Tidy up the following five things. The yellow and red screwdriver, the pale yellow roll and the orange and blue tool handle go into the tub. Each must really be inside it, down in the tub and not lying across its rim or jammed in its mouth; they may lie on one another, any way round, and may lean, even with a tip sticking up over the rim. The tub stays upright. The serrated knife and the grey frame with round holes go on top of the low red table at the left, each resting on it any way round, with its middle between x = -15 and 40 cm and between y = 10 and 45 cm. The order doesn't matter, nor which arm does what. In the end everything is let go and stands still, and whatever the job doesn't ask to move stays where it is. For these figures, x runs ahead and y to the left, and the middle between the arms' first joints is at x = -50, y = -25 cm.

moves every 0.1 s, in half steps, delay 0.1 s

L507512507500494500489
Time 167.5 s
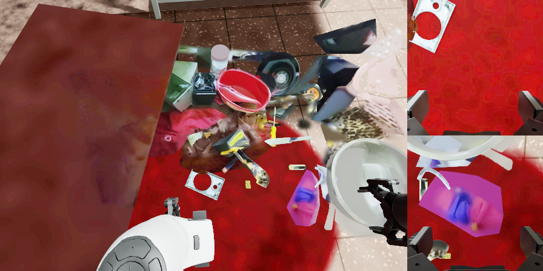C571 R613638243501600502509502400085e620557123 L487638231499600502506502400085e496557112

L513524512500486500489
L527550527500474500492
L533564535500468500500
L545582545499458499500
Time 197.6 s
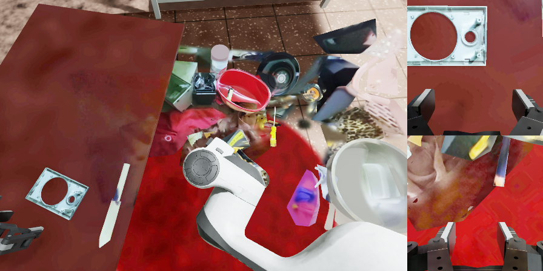C571 R512677276509599513578502438042e591564200 L406615235500600500592500462074e488548148

R575580527504516496500
R564566522504514496500
R542540516503510497500
R525526511501506499500
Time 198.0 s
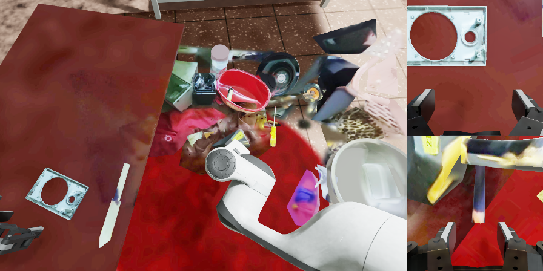C571 R527693280514598514571500429042e591567204 L406615235500600500592500462074e488548148

R507508504
R506500502
hold
hold
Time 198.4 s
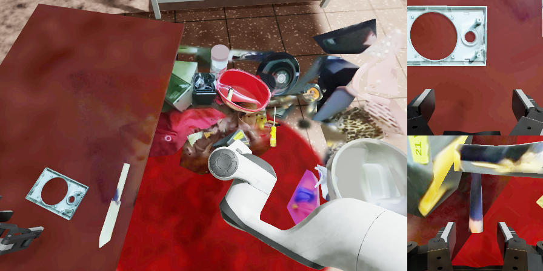C571 R529695281515598514569499428042e591568206 L406615235500600500592500462074e488548148

hold
hold
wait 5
R495508493508500497500
R489514488515500492500
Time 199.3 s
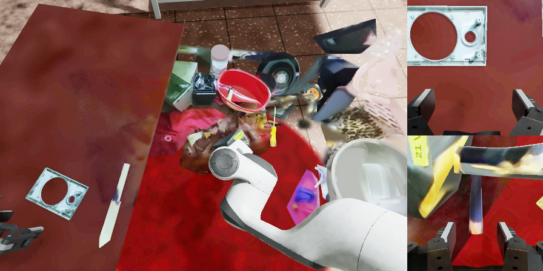C571 R529695282515598515569500428042e590568205 L406615235500600500592500462074e488548148

R484524478525500487500
R485530481527500484500
R499550499521500489500
R508568515512500495500
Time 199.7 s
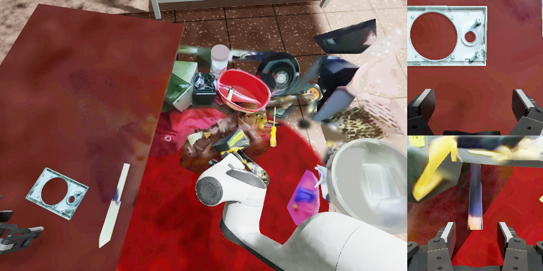C571 R527700277523593529570505428042e585569203 L406615235500600500592500462074e488548148

R516564530
R513550528
R504528514
R504520511
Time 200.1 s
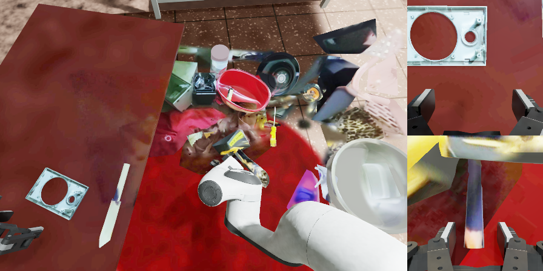C571 R530712281524591532570507428042e580575207 L406615235500600500592500462074e488548148

R502512507501500499460
R499504504500500500460
R496498502500500500461
R497498500500500500470
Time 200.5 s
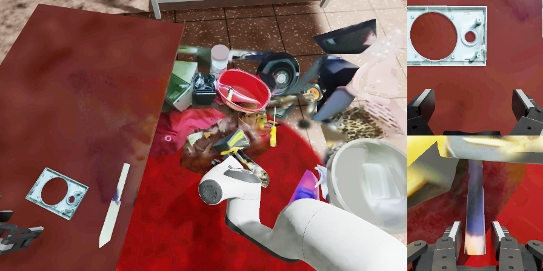C571 R530714282525591533570507429026e580576208 L406615235500600500592500462074e488548148

R500500500500500500479
R500500500500500500480
R500500500500500500480
R500500500500500500480
R485500484
R468500469
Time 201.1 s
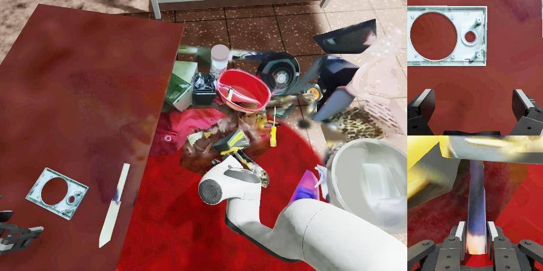C571 R529714282524591533570507429020e580576208 L406615235500600500592500462074e488548148

R456500456
R453500456
R461490466
R467478474
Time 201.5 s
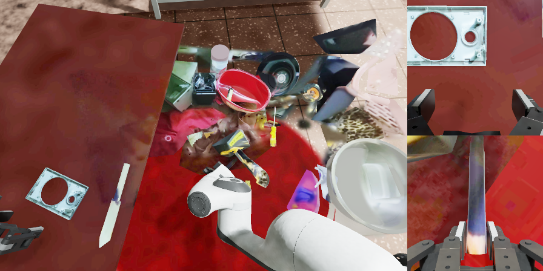C571 R521713273524591533570507429020e577575205 L406615235500600500592500462074e488548148

R478448480497492497490
R483426483496482496490
R482396481493470493490
R480384477490462491490
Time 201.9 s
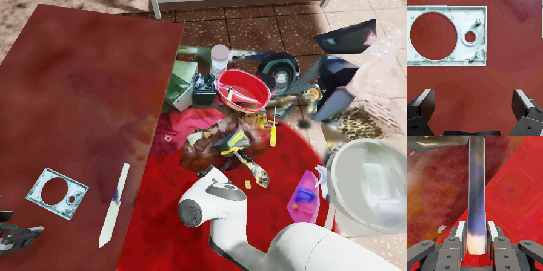C571 R515702269523591534577504436020e579570200 L406615235500600500592500462074e488548148

R485380492489454488490
R495382512489448488490
R520414553489446488490
R535440579489444488490
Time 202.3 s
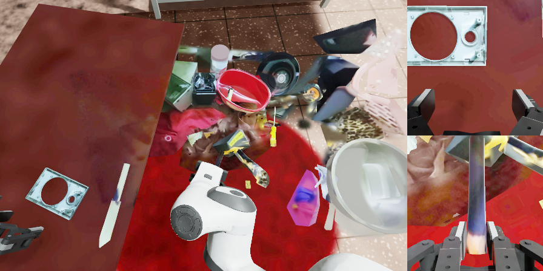C571 R513677270519592535594493468020e588561193 L406615235500600500592500462074e488548148

R548476606491448489490
R551494617492452491490
R556506621494454489490
R554506623494456489490
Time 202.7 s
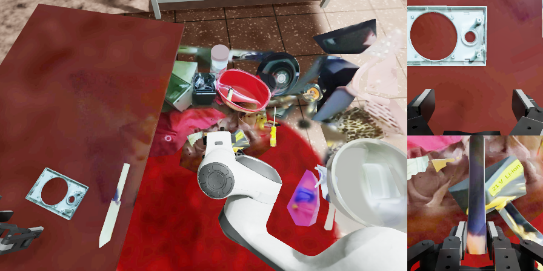C571 R524671291513592536598483506020e594561197 L406615235500600500592500462074e488548148

R554504623495456490490
R553502624495456490490
R554506623497456492490
R553506621497456492490
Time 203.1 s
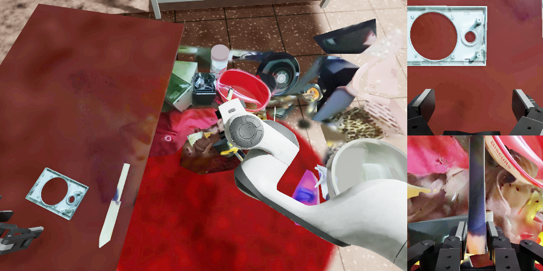C571 R536672317509593537589476538020e598568209 L406615235500600500592500462074e488548148

R553504621497456492490
R553504624496456489490
R551504623498456490490
R550506619498458490490
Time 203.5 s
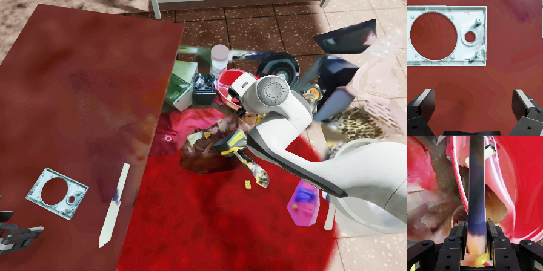C571 R549673342504593538570470565020e603579221 L406615235500600500592500462074e488548148

R543504599499466492490
R535502581498472493490
R513500549500482497490
R510498531499490499490
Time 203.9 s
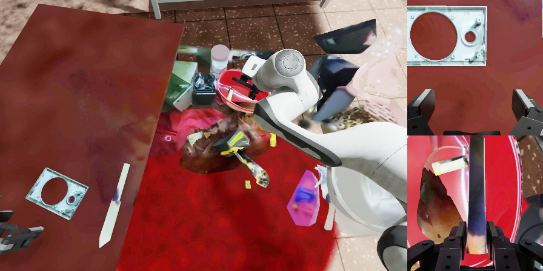C571 R558674361501592538551467579020e606592231 L406615235500600500592500462074e488548148

R504498511
hold
hold
hold
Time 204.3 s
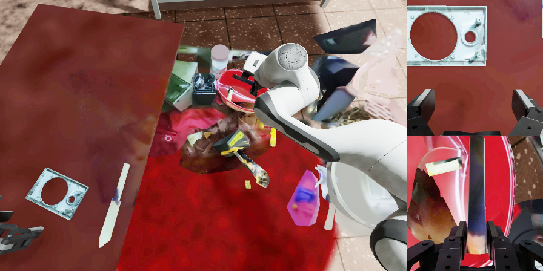C571 R558674363500593538548467581020e606596233 L406615235500600500592500462074e488548148

hold
R506516502499504499490
R509530505496508499490
R515558510493512496490
R516572515491514495490
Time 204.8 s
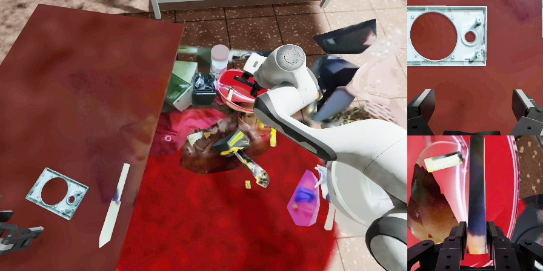C571 R560679364502594535551469580020e605599234 L406615235500600500592500462074e488548148

R514584515494510495490
R511584515497506497490
R506566511
R505548510
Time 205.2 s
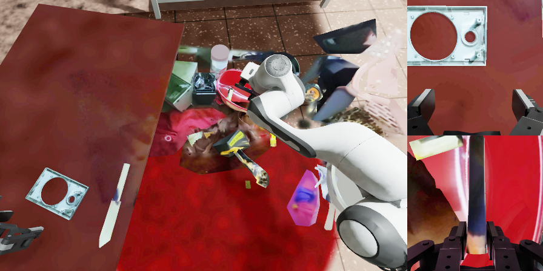C571 R563696366506595530555471578020e602612238 L406615235500600500592500462074e488548148

R500526506
R500520503
R500510503501500499514
R500504503501500499513
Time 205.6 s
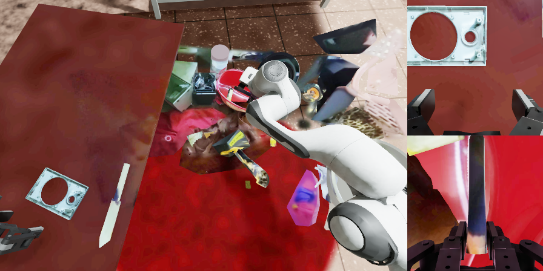C571 R563703366506595530555471578020e601617239 L406615235500600500592500462074e488548148

R499498501501500499513
R499500501501500499507
R500500500
hold
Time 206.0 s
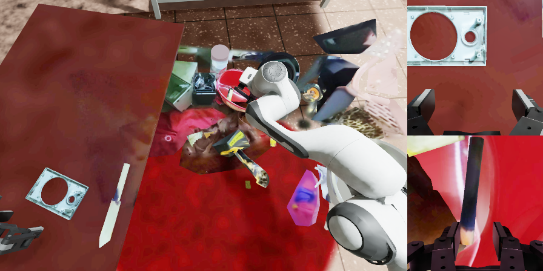C571 R563703366506595531555471578033e601618239 L406615235500600500592500462074e488548148

hold
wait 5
R500480500
R501458501
R501448499499504501500
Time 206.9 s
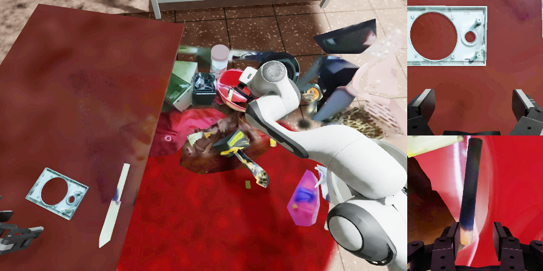C571 R563700367507595532555470578033e601617238 L406615235500600500592500462074e488548148

R502454494496508504500
R506462481495518509519
R514458469492526512519
R526444443488536513516
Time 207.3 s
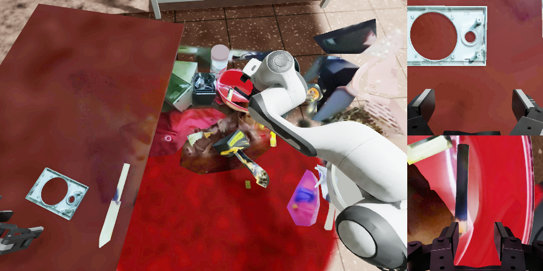C571 R564691365507595529564474572040e603609237 L406615235500600500592500462074e488548148

R535438427487544515508
R543446412487548515500
R542456407487550515500
R536484417488544513500
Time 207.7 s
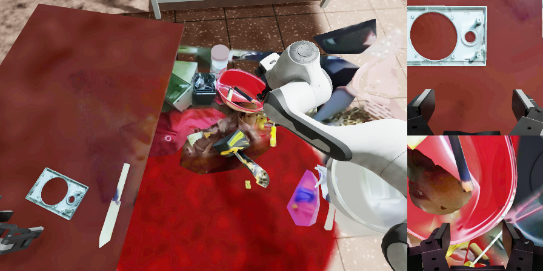C571 R572678350505598519587486548052e609590230 L406615235500600500592500462074e488548148

R528504432491538510500
R525538439489538509500
R527556439488538508500
R529562437489538506500
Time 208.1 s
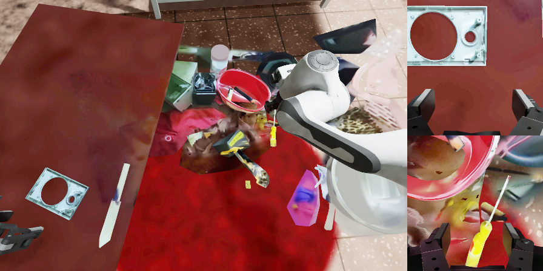C571 R580681336503600509598495519052e613579223 L406615235500600500592500462074e488548148

R527560439489540506500
R521546449492534506500
R515536462493526505500
R509518478496514502500
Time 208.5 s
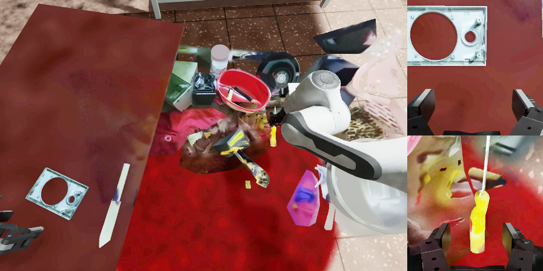C571 R585693324501600501600500493052e615577222 L406615235500600500592500462074e488548148

R501510487497506500500
hold
hold
hold
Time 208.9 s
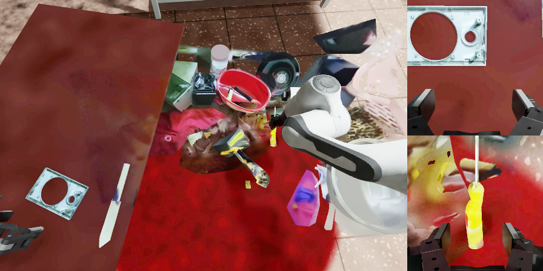C571 R587695322501600500599499487052e615576221 L406615235500600500592500462074e488548148

hold
R496518499
R496538499
R496568499
R496580502
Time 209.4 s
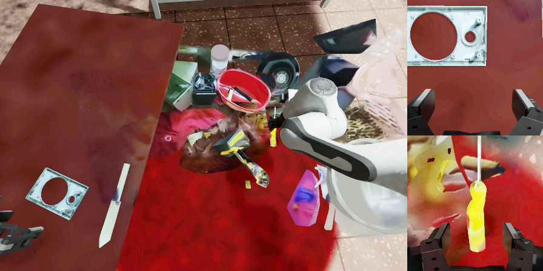C571 R586700321500600499599500488052e615578223 L406615235500600500592500462074e488548148

R497568503
R499548504
R500526506
R500520503
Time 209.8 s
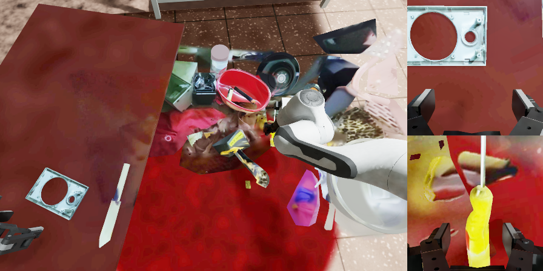C571 R585713321500600499599500488052e614584227 L406615235500600500592500462074e488548148

R500512503500500500460
R499504501500500500460
R500496503500500500460
R499496501500500500460
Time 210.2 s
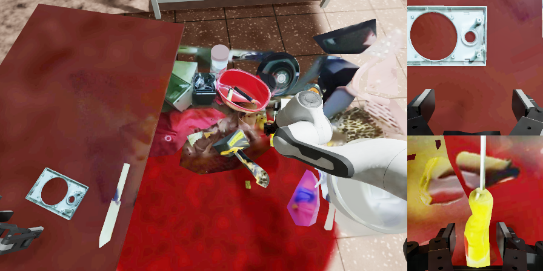C571 R586715321500600500599500488036e614586228 L406615235500600500592500462074e488548148

R500498500500500500469
R499500499500500500474
R499500499500500500474
R500500500500500500474
R501480499
R504460496500498500490
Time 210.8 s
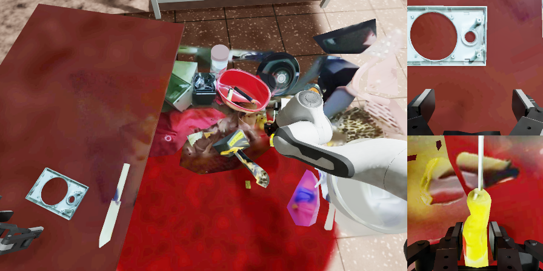C571 R586714322500600500599500488026e614585228 L406615235500600500592500462074e488548148

R504440493503486503490
R504436493506476505490
R497424503509468508490
R489408512512460508490
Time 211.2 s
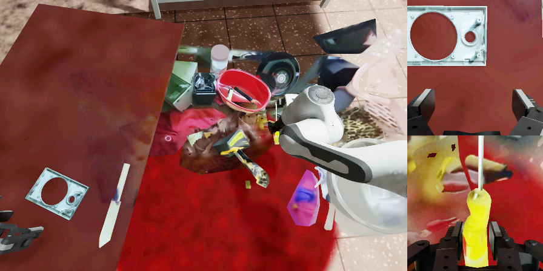C571 R586702321498600503600502500026e616578223 L406615235500600500592500462074e488548148

R472392534515452508490
R462392546516448506490
R446416573517448505490
R437436586519448503490
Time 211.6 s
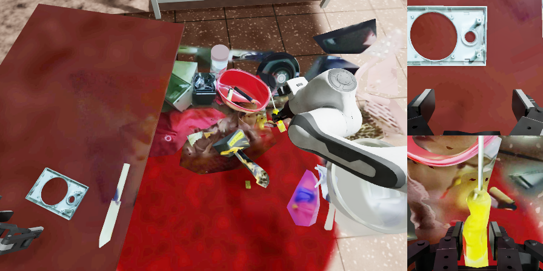C571 R580680330491599514593503536026e619573218 L406615235500600500592500462074e488548148

R428462599520448502490
R427474604521448500490
R431494602520452499490
R435510595518454497490
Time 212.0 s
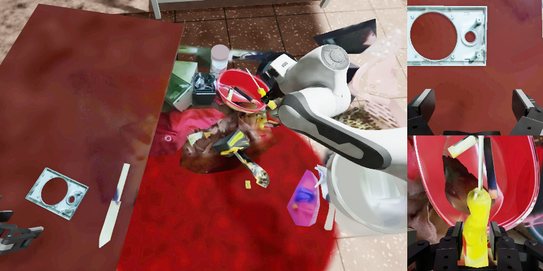C571 R565672349483596524572495569026e617583226 L406615235500600500592500462074e488548148

R448522577517464496490
R460522563514474496490
R478512537508484497490
R487506523504490498490
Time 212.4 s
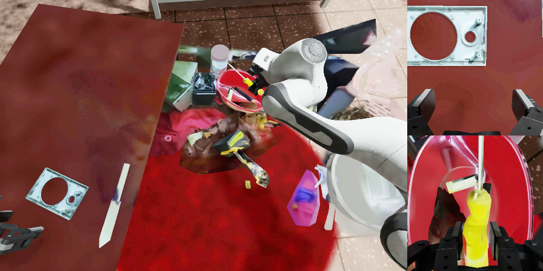C571 R555676363479593530554485583026e611599235 L406615235500600500592500462074e488548148

R498502509
R499500504
hold
hold
